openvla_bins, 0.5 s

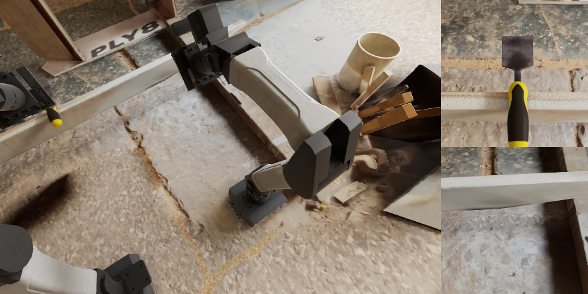R -63 -202 608, -42 -27 87, 83 -50 24, 73. L -499 -93 549, -47 -19 86, 78 -55 30, 74. Camera 753, 0 -46 -89

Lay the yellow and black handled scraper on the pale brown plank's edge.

done
